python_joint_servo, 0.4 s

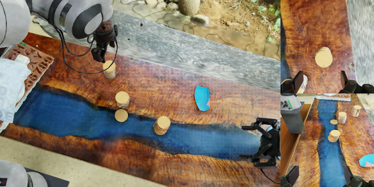R joints -138 29 102 -148 14 113 -128, 332 -351 193, -2 77 -64, 100 3 0, 89. L joints 16 12 -29 -123 7 133 -98, 547 172 160, -1 0 -100, 99 -17 -1, 74. Camera 59 -101 978, 40 12 -91, 28 -96 0
right.servo_j([-2.404, 0.514, 1.773, -2.577, 0.245, 1.967, -2.237])
right.gripper.move(0.089)
left.servo_j([0.271, 0.208, -0.510, -2.139, 0.116, 2.313, -1.713])
left.gripper.move(0.074)

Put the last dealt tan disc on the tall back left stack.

right.gripper.move(0.090)
left.servo_j([0.282, 0.170, -0.514, -2.134, 0.088, 2.276, -1.689])
